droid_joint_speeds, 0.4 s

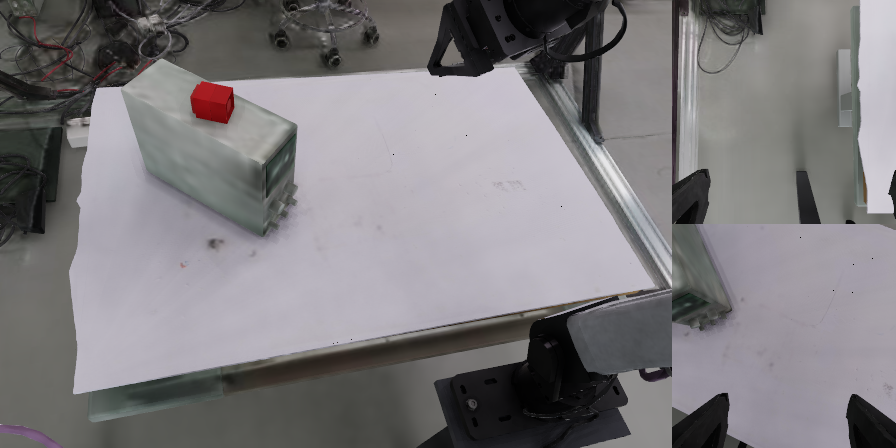R joints 7 75 81 -68 -11 -13, 294 -242 279, 43 24 -87, 40 -91 -5, 62. L joints 13 75 91 -78 6 12, 280 357 315, 46 0 -89, -1 -100 -1, 90. Camera -80 8 569, 53 -21 -82, -21 -97 11

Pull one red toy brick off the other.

[0.50, 0.46, 0.04, 0.53, -0.34, -0.40, 0.31, 0.00, 0.00, 0.00, 0.00, 0.00, 0.00, 0.00]
